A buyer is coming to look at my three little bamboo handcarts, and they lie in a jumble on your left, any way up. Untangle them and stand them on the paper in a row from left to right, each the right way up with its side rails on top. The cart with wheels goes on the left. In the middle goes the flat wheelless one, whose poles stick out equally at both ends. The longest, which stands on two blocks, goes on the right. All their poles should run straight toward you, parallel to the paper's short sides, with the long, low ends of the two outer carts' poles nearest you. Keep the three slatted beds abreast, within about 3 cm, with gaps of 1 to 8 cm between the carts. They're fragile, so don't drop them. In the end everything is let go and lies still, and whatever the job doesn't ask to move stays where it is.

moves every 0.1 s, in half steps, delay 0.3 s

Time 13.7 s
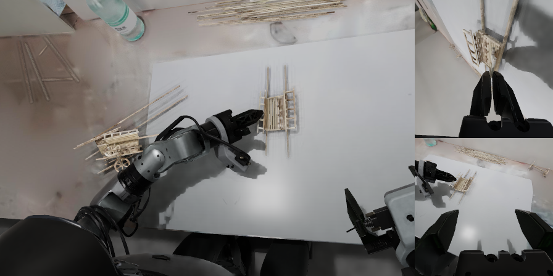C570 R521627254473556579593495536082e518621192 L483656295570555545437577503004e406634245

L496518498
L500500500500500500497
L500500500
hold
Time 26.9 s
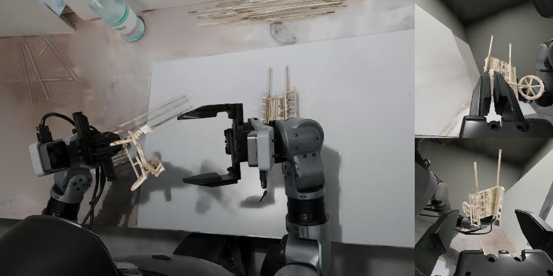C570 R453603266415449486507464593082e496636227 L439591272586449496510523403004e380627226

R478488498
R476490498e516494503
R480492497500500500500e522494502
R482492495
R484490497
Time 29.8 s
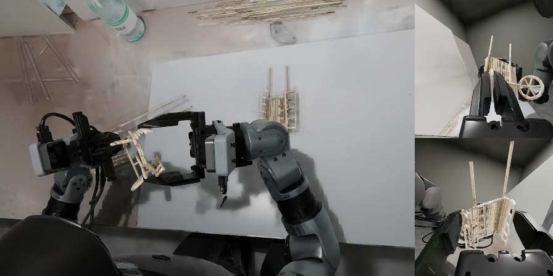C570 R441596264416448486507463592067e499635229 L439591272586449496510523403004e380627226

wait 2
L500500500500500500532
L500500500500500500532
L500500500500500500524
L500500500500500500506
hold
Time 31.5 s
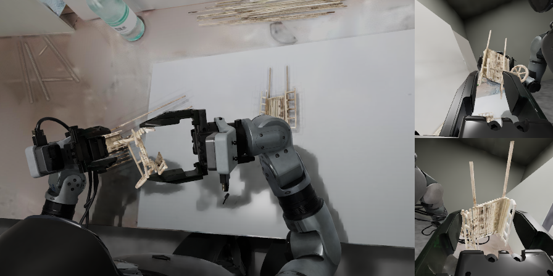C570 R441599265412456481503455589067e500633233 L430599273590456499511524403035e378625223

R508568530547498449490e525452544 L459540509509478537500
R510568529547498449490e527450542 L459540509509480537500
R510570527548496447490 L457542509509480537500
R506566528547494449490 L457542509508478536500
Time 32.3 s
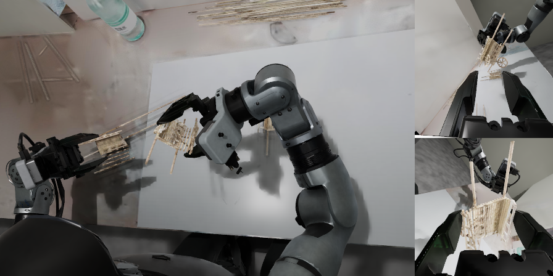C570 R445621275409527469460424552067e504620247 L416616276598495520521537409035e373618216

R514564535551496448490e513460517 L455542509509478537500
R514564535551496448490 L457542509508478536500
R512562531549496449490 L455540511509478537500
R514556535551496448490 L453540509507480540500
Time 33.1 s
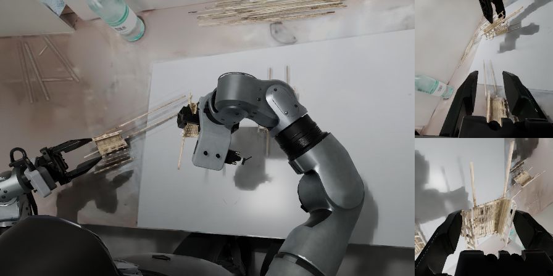C570 R449642285446584497416447507067e505612252 L400632280583534544522552418035e371613211

R508548532536500469490 L459534509508482534500
R510546525527500478490 L460534507504482532500
R507540520517502489490 L466528506504484526500
R505532516512502493490 L470524506504486524500
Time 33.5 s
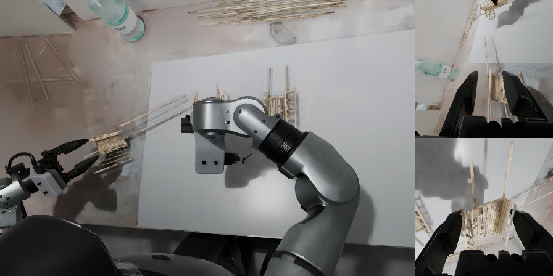C570 R451651290470594517405470493067e503612252 L392640281568548555519560423035e371612208

R503522516506502498490e500498502 L474518504503490518500
R505516516e500496502 L478514502501492514500
R505508514 L484508501501494510500
R505502514506504500490 L486506501501494508500
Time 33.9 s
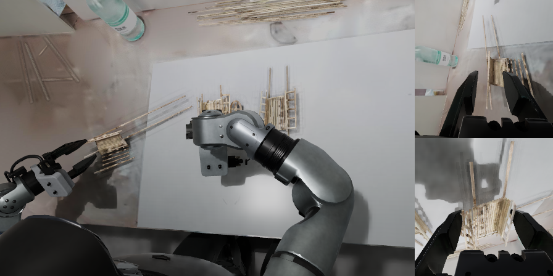C570 R451659291474594522403476491067e502614252 L387644283557556561517564425035e372613206

R503498512504504500490 L492504499
R503496510 L494502498
R503496510 L496500498
R505496510 L496498498
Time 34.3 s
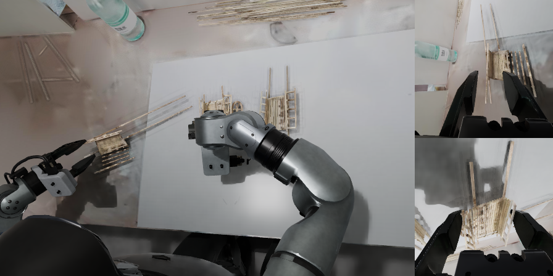C570 R452660291474594523403476491067e502614252 L386646283552558562515566426035e372613205

R505496510 L496498498
R505496508
R505496508
R502496506
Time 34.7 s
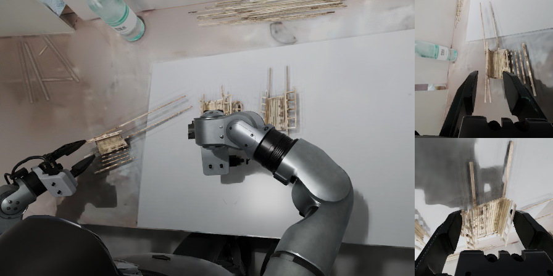C570 R451660291474594523403476491067e502614252 L385646283552559562515565426035e372613205

R502498504
R500498504
hold
hold
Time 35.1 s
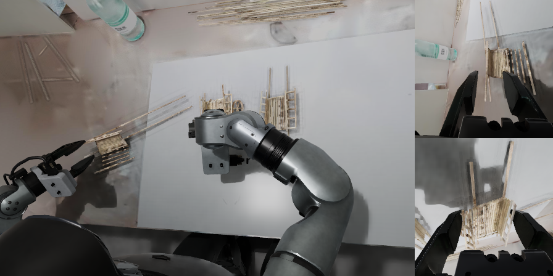C570 R452660292475594523403476492067e502614252 L385646283552559562515566426035e372613205

hold
hold
R498498500502498502516
R498498500502498500516
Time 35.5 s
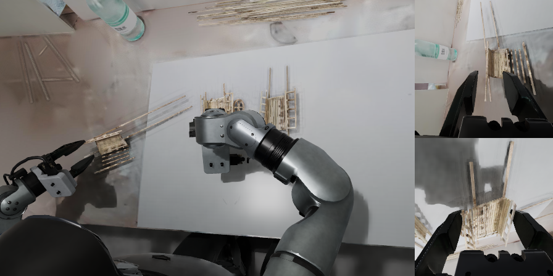C570 R452660292476594524403477493067e502614252 L385646283552558563515566426035e372613205

R500498500500500500514
hold
hold
hold
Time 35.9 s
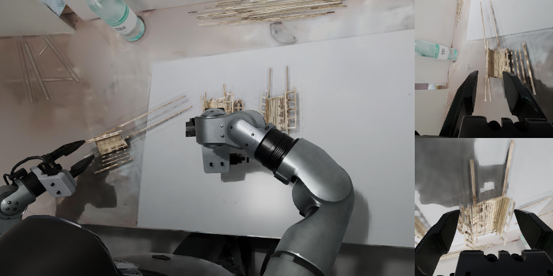C570 R452660293475594525403476492081e502614252 L385646283552558563515566426035e372613205

hold
R507466489
R515432481
R514398477
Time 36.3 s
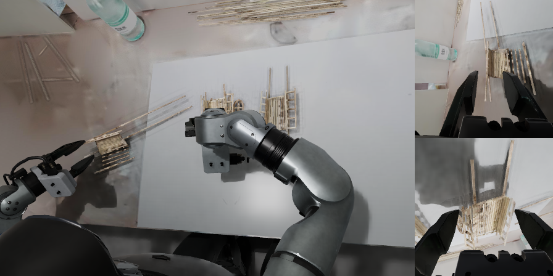C570 R452660292475594524403476492081e502614252 L385646283552558563515566426035e372613205

R512386477
R507422483e519456509
R501464488e510472505
R500498494
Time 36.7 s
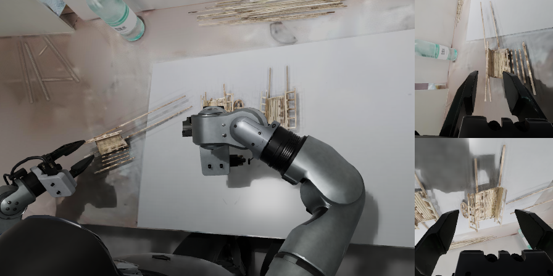C570 R455645290476594525403477492081e505610252 L385646283552558563515566426035e372613205

R500504494
R502502498
hold
hold
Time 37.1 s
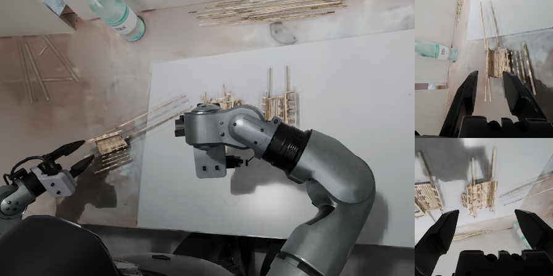C570 R455641289475594524403476492081e507606253 L385646283552558563515566426035e372613205

hold
L498504504498500498500
L499506508
L499510508494500498500
L500510506
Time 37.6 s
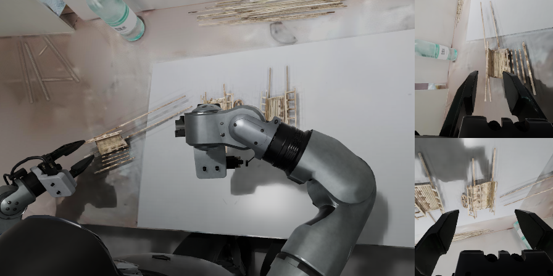C570 R455641289475594524403476492081e507606253 L385646283551558563516565426035e372613205

L498510506
L498508506494500500500
L498508506
L498506506
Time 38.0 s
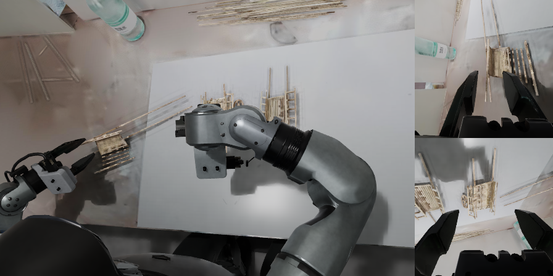C570 R455641288475594524403476492081e507606253 L384647284552559562517564425035e372613207

L498506506496500500500
L498508504
L500506506
L498506506496500500500
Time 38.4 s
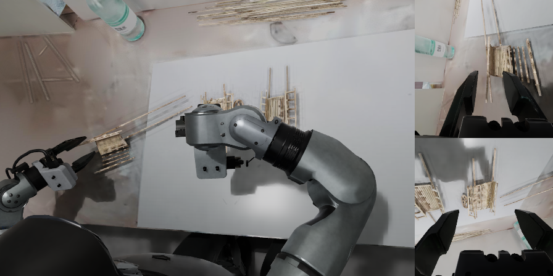C570 R455641288475594524403476492081e507606253 L384648285552560561518562424035e372614208

L500506504
L498506506494500500500
L498506506
L498506506
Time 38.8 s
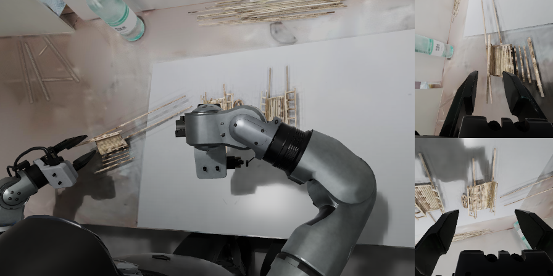C570 R455641288475594524403476492081e507606253 L383649286551561560518561423035e372614210

L500506504
L502504502498502500464
L502502500498502502464
L500500500498502502478
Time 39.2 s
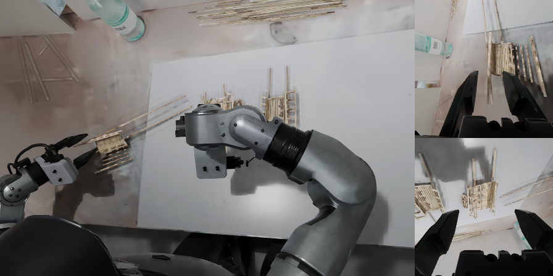C570 R455641288475594524403476492081e507606253 L383650287551562560519560422035e371614211

hold
hold
hold
hold
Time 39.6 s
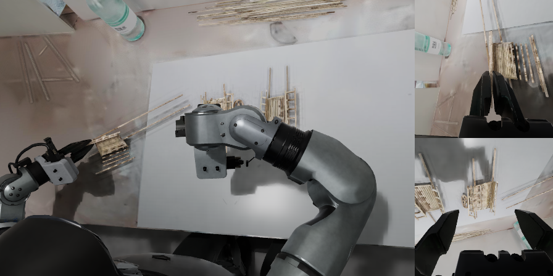C570 R455641288475594524403476492081e507606253 L383651287551562559519559421004e371614211

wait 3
R500496498497504508460 L502486500
R500492496495508516460 L502472500
R499484492490512535467 L502444502
R499476488489516547487e546498467 L504424504
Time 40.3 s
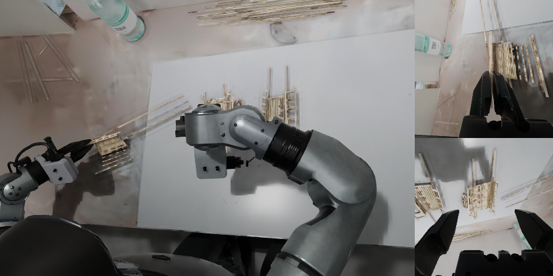C570 R456641288475594524403476493069e509606252 L383650287551563558518559421004e371613211

R499470488490518553500e549500459 L516406505506504496496
R495468486488520555500 L531398508510508495496
R491468485488518557500 L557404512514514493496
R495464488490520555500 L577416511517520491496
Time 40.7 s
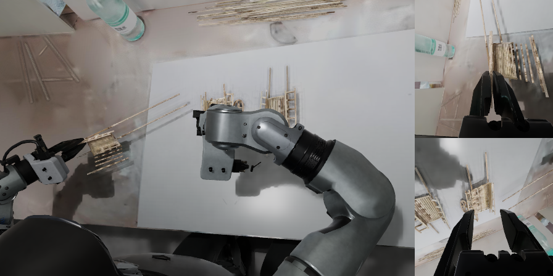C570 R458639287457588522411455505037e514608247 L384640287552564557517558420004e370608210

R497462488490520555500 L601436511519526489496
R497462488490520555500 L611452510521528487496
R497462490490518555500 L621468512521532487496
R499462490490518555500 L621480510519532487496
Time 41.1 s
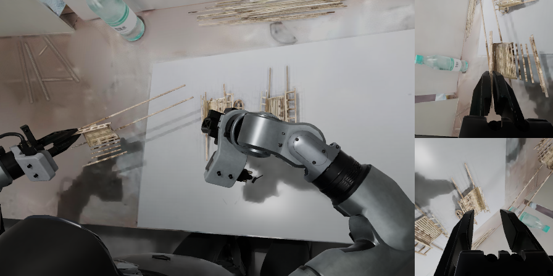C570 R458636284434572522431430521037e521610238 L397625288561556556511564424004e369604211

R499464492492518553500 L607498507517528489496e501508544
R501466490491516549500 L592516504513524491496e505516542
R499466492493514543500 L568538501510518493496
R499470490493514541500 L554554498504514498496
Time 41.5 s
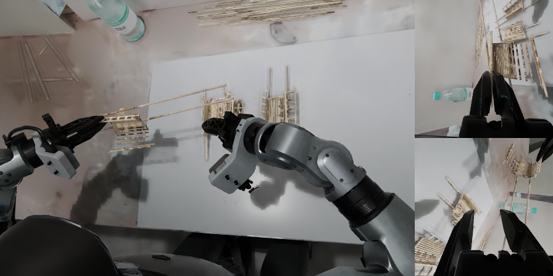C570 R458633281418550527459415534037e524613229 L419618290575544549502574433004e369604217

R493472492493514541500 L536554498502510498496
R488476495491514541500 L522552498
R476482504494510532500e479536489 L510536499
R468492508496506522500e474536502 L504520500
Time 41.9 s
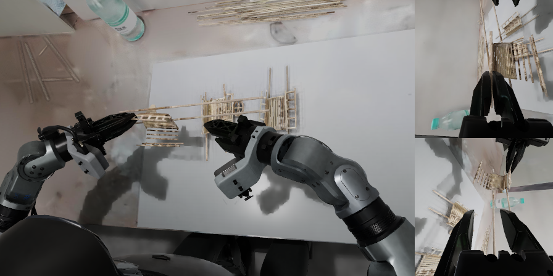C570 R459630280411532534484410541037e524617223 L430623291581538544498578437004e369607223

R469500510499502510500 L500506502
R472508508
R480508503
R484508501
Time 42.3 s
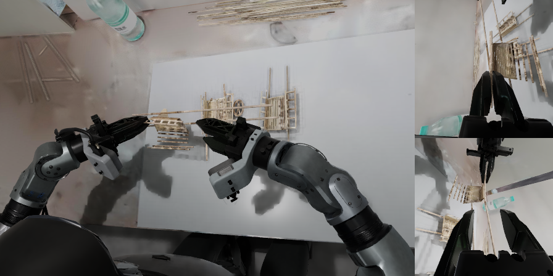C570 R454627281409518538500410543037e521621222 L432628290581539543497577436004e370610224

R490506499
R492504497
R496504496
R496502496
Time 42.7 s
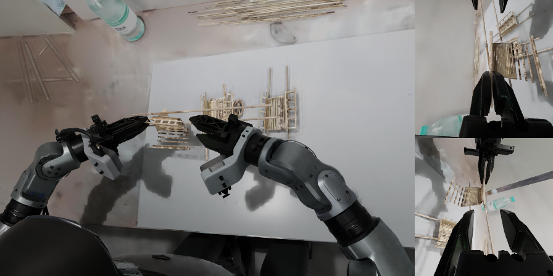C570 R451628283409519538500410544037e520623223 L432628290582538543498577437004e370610224

R496502494
R496500494
R496500494
R498500496
R498500496
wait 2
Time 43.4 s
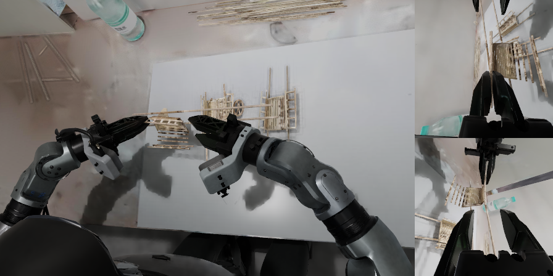C570 R451628282409519538500410544037e519623224 L432628290582538544498577437004e370611224

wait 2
R490502505500500502500
R480504507
R477504512502500502500
R481506513
R481506511504502500500
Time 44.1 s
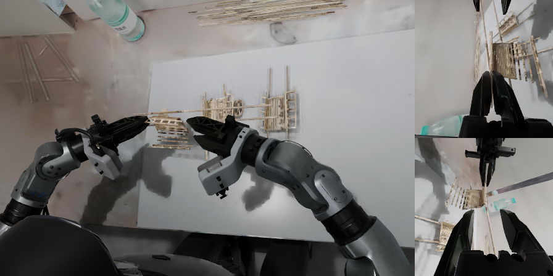C570 R450628282409518537500410544037e519624224 L432628290582538544498577437004e370611224

R483506511
R485504511504502500500
R491504509
R491504509
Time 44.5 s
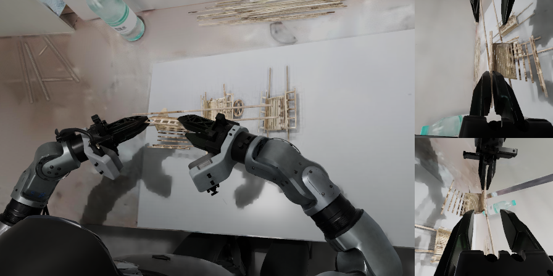C570 R445629283408516537501410543037e516625226 L432628290582538544498577437004e370611224

R491502509
R489502509
R491502509504500500500
R490502507
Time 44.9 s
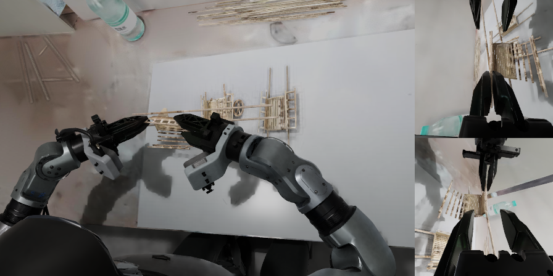C570 R443629284408516537501410543037e514626228 L432628290582538544498577437004e370611224

R492500507
R490500505
R492500507
R492500507
